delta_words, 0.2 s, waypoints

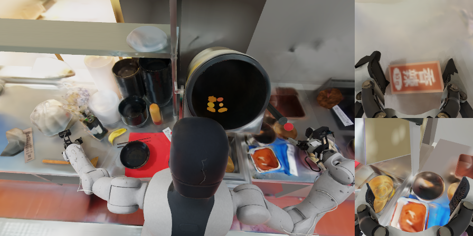R 617 804 432, -40 25 88, 91 1 41, 121. L -746 1187 567, -50 60 63, 83 13 54, 89. Camera 1331, 1 84 54, 100 -1 0

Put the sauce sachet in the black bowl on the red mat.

L right 2 down 2 near 1 tipaway 0 close 6
